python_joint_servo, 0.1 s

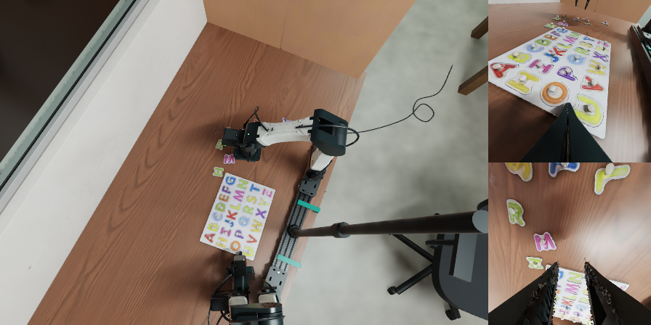R joints 12 93 57 -47 1 86, 290 -196 80, 11 -2 -99, -95 -28 -10, 37. L joints 26 94 9 -12 62 89, 155 165 19, 34 -81 -47, -89 -44 13, 0. Camera 166 119 1115, 11 -27 -96, -92 -39 0
right.servo_j([0.210, 1.626, 0.996, -0.823, 0.018, 1.497])
right.gripper.move(0.037)
left.servo_j([0.449, 1.640, 0.150, -0.205, 1.080, 1.551])
left.gripper.move(0.000)

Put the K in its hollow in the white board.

right.servo_j([0.083, 1.619, 0.986, -0.793, 0.003, 1.386])
left.servo_j([0.452, 1.645, 0.151, -0.208, 0.957, 1.547])
